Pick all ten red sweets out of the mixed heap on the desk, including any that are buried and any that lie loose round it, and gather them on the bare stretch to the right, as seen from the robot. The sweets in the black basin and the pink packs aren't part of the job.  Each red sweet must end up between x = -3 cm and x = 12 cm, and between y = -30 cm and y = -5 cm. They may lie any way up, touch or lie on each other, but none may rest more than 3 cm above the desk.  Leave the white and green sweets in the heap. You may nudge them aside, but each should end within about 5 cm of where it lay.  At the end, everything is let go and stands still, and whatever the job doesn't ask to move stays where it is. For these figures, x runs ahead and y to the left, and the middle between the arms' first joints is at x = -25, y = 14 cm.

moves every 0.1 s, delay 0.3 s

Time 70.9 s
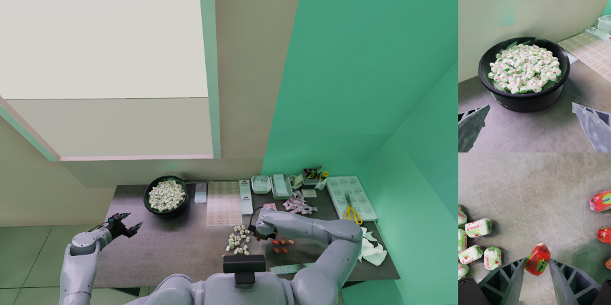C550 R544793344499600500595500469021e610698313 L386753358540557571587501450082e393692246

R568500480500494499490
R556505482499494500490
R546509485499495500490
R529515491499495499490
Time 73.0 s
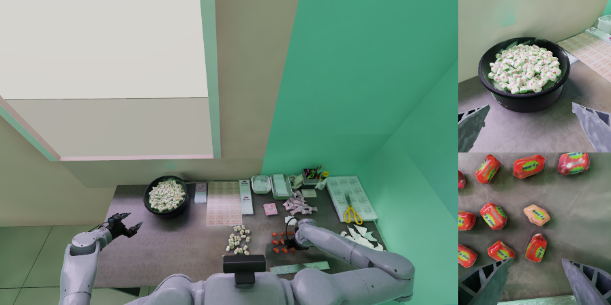C550 R586793332500600499600500494053e628685283 L386753358540557571587501450082e393692246

R502486529
R501491520
R501493515
R500496508
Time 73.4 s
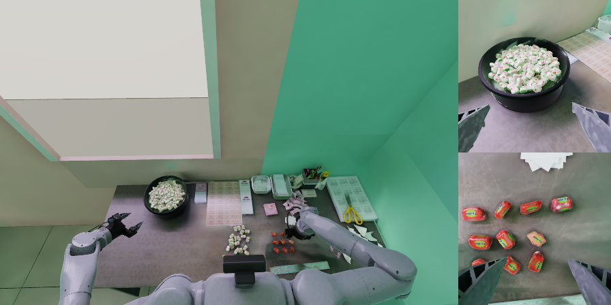C550 R587784343500600500600500494060e628684285 L386753358540557571587501450082e393692246

R500498504
R500499502
hold
hold
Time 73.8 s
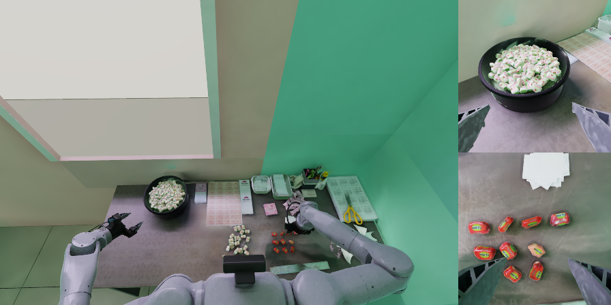C550 R587782347500600500600500494060e627684288 L386753358540557571587501450082e393692246

hold
hold
hold
hold
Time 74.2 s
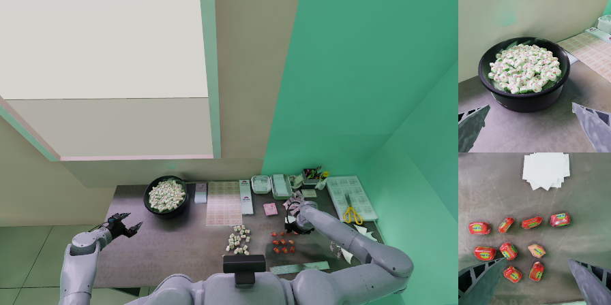C550 R587782347500600500600500494060e627684288 L386753358540557571587501450082e393692246

hold
hold
hold
hold
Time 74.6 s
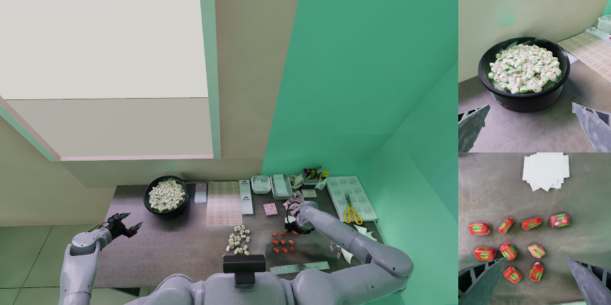C550 R587782347500600500600500494060e627684288 L386753358540557571587501450082e393692246

hold
hold
hold
hold
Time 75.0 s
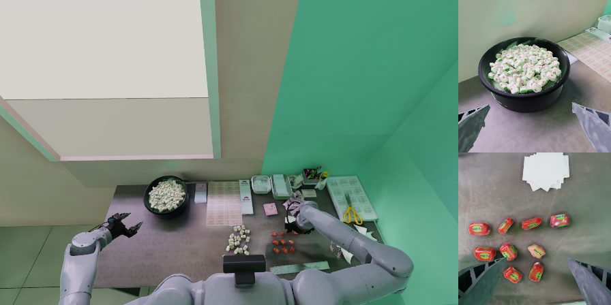C550 R587782347500600500600500494060e627684288 L386753358540557571587501450082e393692246

done
